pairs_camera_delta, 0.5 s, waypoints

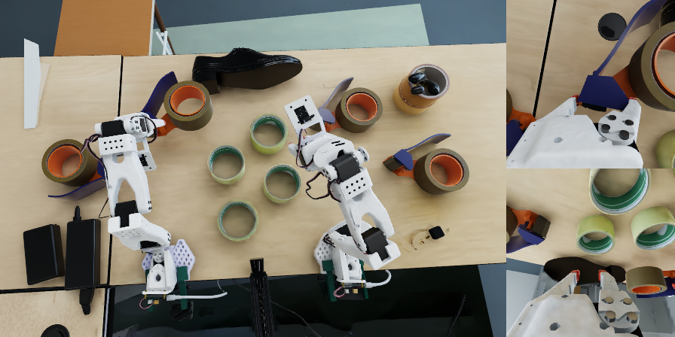R 86 -48 562, -25 -30 92, -90 43 -10, 22. L -239 -90 635, -11 -14 98, 97 -21 8, 53. Camera 696, 2 -26 -96

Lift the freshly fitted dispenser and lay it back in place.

R: position x=+28 y=-4 z=+25 rotation rx=-2.2 ry=+3.0 rz=+6.3 grip=+1 | L: position x=-14 y=-9 z=+39 rotation rx=+2.9 ry=-0.8 rz=-3.6 grip=-41
